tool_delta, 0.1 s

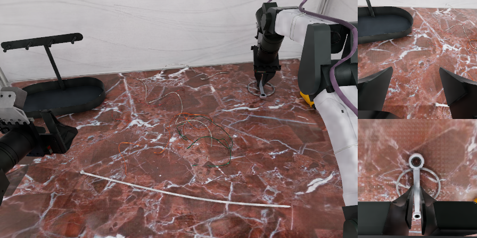R 257 497 745, 6 90 42, 99 -1 -10, 10. L -313 428 459, 23 15 96, 97 -16 -21, 89. Camera 522, -2 66 75, 100 4 0

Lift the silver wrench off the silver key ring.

R513499477501501500490 L500500500
